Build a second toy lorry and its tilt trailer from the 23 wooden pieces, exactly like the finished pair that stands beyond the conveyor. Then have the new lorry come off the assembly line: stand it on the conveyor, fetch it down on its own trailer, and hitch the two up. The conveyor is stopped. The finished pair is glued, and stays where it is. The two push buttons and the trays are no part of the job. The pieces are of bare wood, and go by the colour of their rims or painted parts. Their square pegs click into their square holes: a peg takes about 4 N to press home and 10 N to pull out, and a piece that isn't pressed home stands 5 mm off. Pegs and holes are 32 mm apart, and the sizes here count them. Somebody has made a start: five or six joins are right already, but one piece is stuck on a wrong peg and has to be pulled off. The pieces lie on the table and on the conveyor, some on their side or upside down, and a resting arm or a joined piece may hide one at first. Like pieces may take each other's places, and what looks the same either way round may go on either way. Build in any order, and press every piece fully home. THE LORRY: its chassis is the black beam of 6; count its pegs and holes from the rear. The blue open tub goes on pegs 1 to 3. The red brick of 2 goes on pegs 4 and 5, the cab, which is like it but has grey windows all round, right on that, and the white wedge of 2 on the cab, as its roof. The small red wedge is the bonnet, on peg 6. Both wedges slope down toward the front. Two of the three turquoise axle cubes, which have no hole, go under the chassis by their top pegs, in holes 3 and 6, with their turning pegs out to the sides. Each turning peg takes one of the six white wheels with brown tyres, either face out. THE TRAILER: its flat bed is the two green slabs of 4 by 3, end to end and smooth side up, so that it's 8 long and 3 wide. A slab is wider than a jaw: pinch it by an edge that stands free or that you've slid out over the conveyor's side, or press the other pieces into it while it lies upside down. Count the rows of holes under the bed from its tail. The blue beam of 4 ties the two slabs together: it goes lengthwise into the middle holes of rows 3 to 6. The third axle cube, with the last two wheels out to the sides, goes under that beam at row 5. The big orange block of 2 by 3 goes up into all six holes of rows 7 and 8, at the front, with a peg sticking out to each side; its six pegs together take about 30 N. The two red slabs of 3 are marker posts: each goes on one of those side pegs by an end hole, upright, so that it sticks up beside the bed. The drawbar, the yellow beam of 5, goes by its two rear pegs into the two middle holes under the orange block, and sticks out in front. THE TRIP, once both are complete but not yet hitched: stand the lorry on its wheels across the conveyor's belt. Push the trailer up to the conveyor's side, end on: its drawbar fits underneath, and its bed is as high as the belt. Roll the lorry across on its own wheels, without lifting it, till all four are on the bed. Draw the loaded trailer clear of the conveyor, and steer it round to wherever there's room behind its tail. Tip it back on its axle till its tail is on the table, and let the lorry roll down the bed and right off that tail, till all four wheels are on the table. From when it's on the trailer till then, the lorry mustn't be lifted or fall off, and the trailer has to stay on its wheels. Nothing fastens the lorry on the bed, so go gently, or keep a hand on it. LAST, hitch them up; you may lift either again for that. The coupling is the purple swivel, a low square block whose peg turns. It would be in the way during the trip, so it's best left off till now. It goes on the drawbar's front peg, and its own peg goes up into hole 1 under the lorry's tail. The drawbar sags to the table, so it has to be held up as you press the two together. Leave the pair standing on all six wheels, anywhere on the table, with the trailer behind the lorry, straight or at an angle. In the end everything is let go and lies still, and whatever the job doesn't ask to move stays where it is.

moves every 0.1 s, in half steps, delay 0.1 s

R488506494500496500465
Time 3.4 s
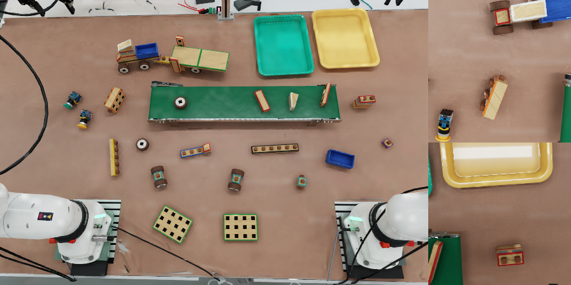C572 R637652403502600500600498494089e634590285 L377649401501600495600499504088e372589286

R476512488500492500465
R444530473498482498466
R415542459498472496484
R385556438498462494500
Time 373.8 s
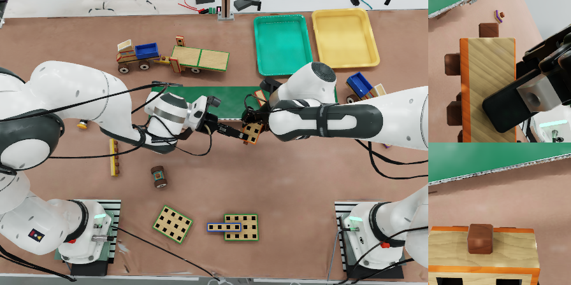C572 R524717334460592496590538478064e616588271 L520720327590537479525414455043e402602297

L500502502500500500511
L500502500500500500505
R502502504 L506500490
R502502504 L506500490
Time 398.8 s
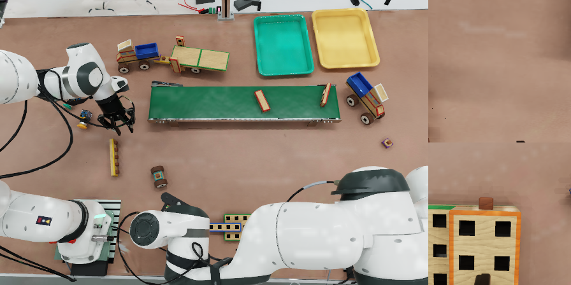C572 R457734248502600500588498453000e566618249 L402737338514587452598494519049e377591289

R496502502 L480496502498498512500
R496500502 L480492502498498510500
R496500502 L480492498498498510500
R496500502 L480492498498498510500
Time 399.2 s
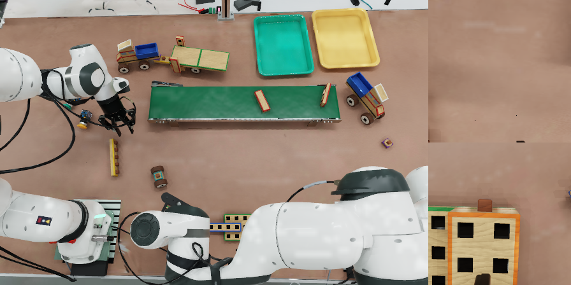C572 R457734248502600500589499453000e566618249 L401739338513587452598496519049e377592291

R496502500 L484492496498498508500
L492492496
L498494496
L502494496
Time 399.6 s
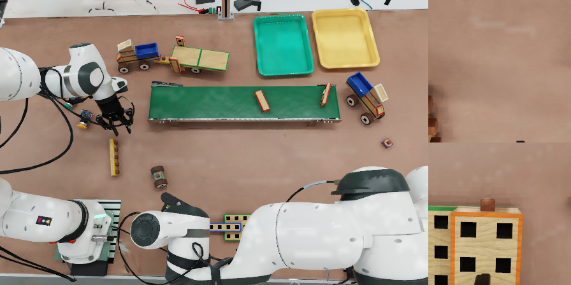C572 R457734248501600500589499454000e566618249 L399738338510586451598500520049e377592291

L502496498
L502496498
L500496498
L498496500
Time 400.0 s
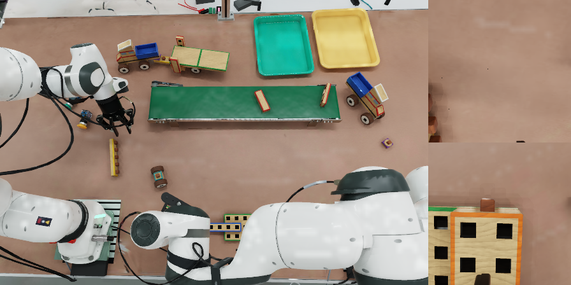C572 R457734248501600501588499453000e566618249 L399738338510586450598500520049e377592291

L498496500
L498496498
hold
hold
hold
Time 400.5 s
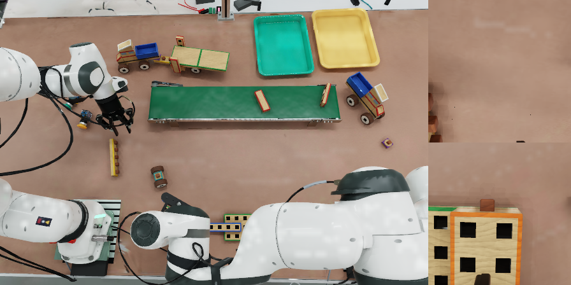C572 R457734248501600501588499453000e566618249 L399737338510587451598500520049e377592290

L500502496
L500502496
L494504496
L488506496
L474514498
L460520499
L444530501
